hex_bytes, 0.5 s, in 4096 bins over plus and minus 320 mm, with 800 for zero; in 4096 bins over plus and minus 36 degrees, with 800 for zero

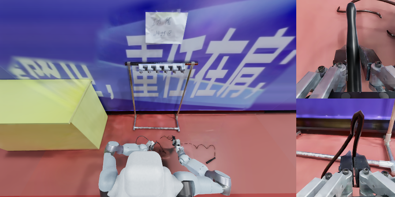R 291 1298 547, -20 29 94, 98 -1 21, 3. L 58 1488 499, 40 83 39, 70 0 -71, 18. Camera 1550, 0 75 66, 100 0 0

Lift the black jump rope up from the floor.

800800800800800800FFF752803860800800800FFF
